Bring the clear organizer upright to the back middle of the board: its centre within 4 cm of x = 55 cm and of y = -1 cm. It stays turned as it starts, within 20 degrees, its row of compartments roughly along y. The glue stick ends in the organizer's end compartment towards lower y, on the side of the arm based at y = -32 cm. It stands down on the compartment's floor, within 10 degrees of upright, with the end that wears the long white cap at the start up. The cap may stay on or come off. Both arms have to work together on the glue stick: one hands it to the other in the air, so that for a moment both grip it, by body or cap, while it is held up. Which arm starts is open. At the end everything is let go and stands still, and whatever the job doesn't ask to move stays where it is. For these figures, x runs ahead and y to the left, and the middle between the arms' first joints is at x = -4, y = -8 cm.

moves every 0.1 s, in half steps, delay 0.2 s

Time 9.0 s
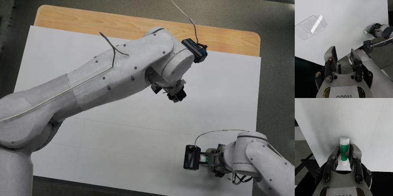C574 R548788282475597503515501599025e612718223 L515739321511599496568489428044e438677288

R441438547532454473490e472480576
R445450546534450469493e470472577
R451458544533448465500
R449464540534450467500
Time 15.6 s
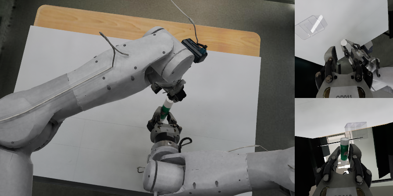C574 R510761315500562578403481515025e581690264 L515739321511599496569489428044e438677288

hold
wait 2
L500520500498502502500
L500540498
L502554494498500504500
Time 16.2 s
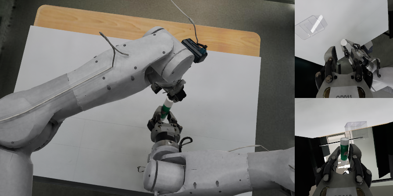C574 R511761316500562578403481515025e581690264 L515739322511599495568489428044e438678288

L504556494e512502499
L506544496e512490499
L498530502
L500514504500502502468
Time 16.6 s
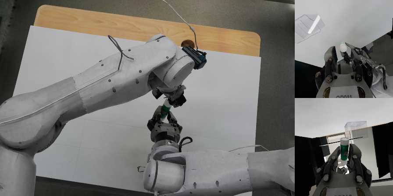C574 R511761316500562578403481515025e581690264 L515749320509599494568489428044e440680287

L502506500498502500468
L502502500500500500478e504476500
L498502502500500500488e504470500
L496500504502500502488
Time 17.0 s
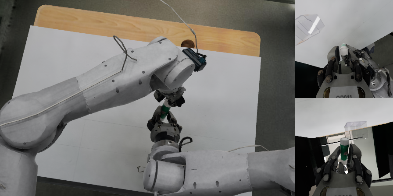C574 R510761315500563578403481515025e581690264 L516751320509599493568488428024e441678287

L498502502502500502488
hold
hold
hold
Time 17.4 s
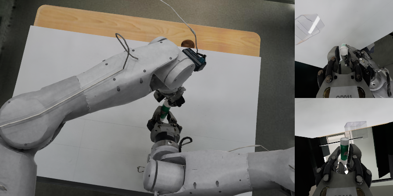C574 R510761316500562578403481514025e581690264 L515751320509599493568489428024e441676287

hold
hold
hold
hold
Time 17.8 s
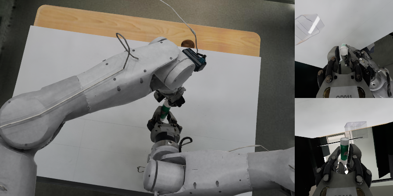C574 R510761315500562578403481514025e581690264 L515751320509599494568489427024e441675287

R502500500502500500527
R502500500502500500527
R500502496498500500520e481466508
R500502496e475454510
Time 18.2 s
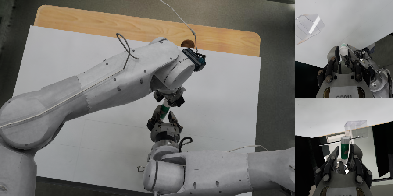C574 R511760316500561579403481514046e581689264 L515752320508599494568490427024e441675287

R499482486 L497484516506494496490e492468499
R502478468 L492470533513490493490e478458500
R498460442e482440501 L473454572531478490490
R498446428e476420500 L469450589541470483490
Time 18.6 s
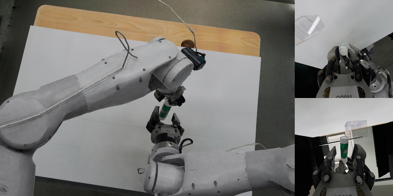C574 R511758313500562579403482514050e579683264 L515749324511599498571491430024e438672287

R497448438 L464462599545468480490
R498462454 L466480599543470481490
R500480476e468442498 L472502574529478486490
R501494490e460438497 L480514552515488493490
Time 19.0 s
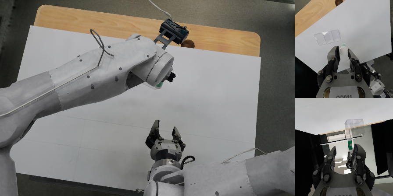C574 R510749301500562578403481514050e577674264 L508741345521592533585500447024e428669287

R508498501 L492512523506496498490
R510502501 L497504508e496514500
R508504499 Le496512500
R508504499
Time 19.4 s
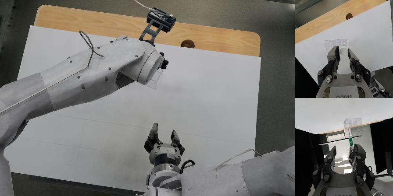C574 R509748300498562579403481513050e573668263 L505743351521589541587501451024e424672287

R504502500
hold
hold
hold
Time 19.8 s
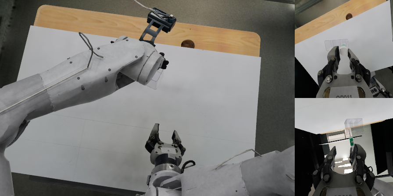C574 R510748300499562578403481514050e573667263 L506743351522589540587501451024e424673287

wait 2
L500514500
L502530498
L502556498
L504576498498500498490
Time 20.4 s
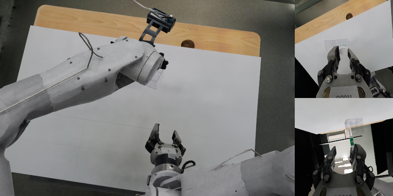C574 R510748300500562578403481514050e573666263 L505745351522589540587501452024e424675287

L502588496
L500590496
L502572496
L502556496
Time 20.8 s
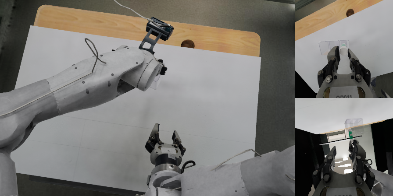C574 R510748300500562578403481515050e573666263 L505760352523589540588499452024e425682287

L504534498e506532498
L504526498e502526498
L506514496
L506504498
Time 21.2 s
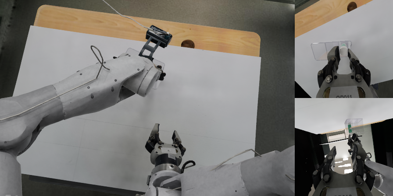C574 R510748300500562578403481515050e573666263 L505769351522589540588500452024e427688287

L506498500
L506498500
L504500500
L504500500
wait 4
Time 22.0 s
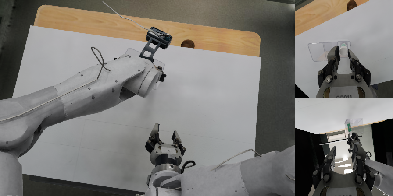C574 R510748300500562578403481515050e573666263 L506769351522589540587500452024e427689287

hold
L500500500500500500514
L500498500500500500510
L500498500500500500507
hold
L498478498
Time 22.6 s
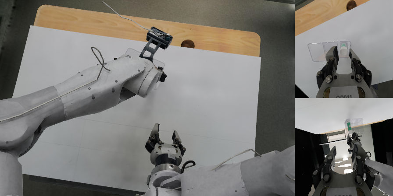C574 R510748300500562578403481515050e573666263 L506769351522589540587500452034e427688287

L496458494
L479428482
L461412467
L444416452502500500509
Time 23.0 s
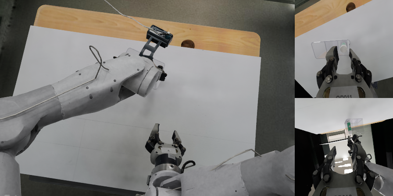C574 R510748300500562578403481515050e573666263 L504762349522589540587500452034e422684286

L435430439502502500509
L446458444498502500513e424484476
L459472457498500500508e444494480
L480488475500500498505
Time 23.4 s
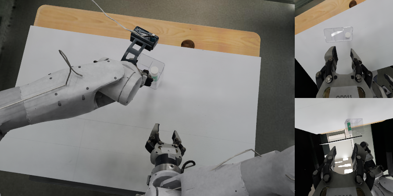C574 R510748300500562578403481515050e573666263 L492748340522589540587501451045e409677284

L491498491
hold
hold
hold
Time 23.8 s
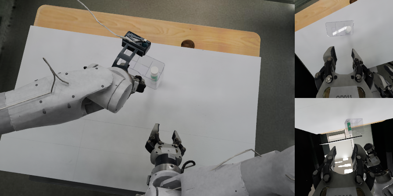C574 R510748300500562578403481515050e573666263 L490746337523589540587500451049e404677282

hold
hold
hold
hold
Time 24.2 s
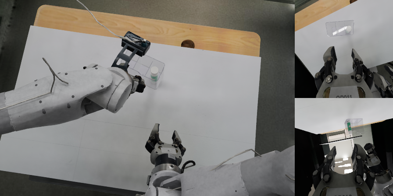C574 R510748300500562578403481515050e573666263 L490747337523589540587500451049e403677282

hold
hold
hold
hold
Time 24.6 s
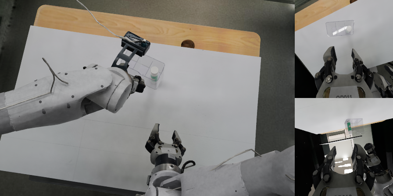C574 R510748300500562578403481515050e573666263 L490747337523589540587500451049e403677282

hold
hold
hold
hold
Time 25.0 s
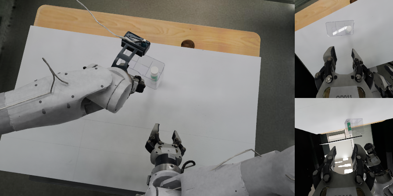C574 R510748300500562578403481515050e573666263 L490747337523589540587500451049e403677282

done
